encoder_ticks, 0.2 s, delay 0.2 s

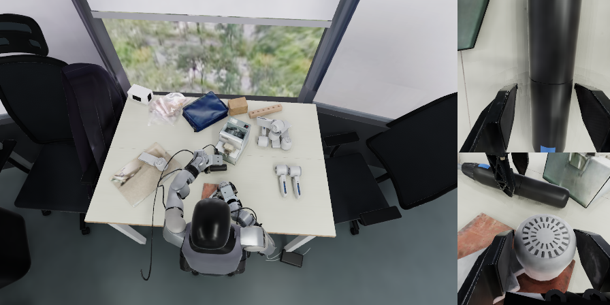R joints -9 -23 34 -41 25 50 -28, 272 -23 55, 85 34 -39, 42 -90 14, 55. L joints -79 21 -60 50 4 34 -67, 381 67 23, 15 -13 -98, -98 -13 -14, 51. Camera -177 -44 1176, 49 1 -87, 6 -100 2
1945,1782,2436,1583,2331,2617,1729,55,1148,2290,1367,2622,2095,2437,1285,51

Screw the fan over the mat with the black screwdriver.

1945,1782,2439,1585,2328,2614,1730,14,1156,2284,1364,2629,2097,2432,1289,48
